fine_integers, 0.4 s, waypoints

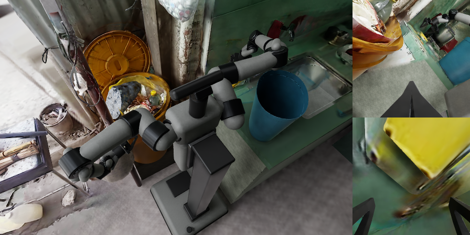R 362 -562 57, 10 -10 -99, 68 73 0, 89. L 256 203 21, 29 -96 0, -61 -18 77, 0. Base. Camera -309 273 991, 48 -27 -83, -50 -87 -1
36170,-56212,5657,11058,28029,-820,8873,25646,20316,2097,15906,-3208,7688,0,0,0,0

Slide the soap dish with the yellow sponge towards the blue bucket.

36268,-56108,4795,11030,28021,-803,8996,25636,20319,2091,15902,-3214,7686,0,0,0,-1
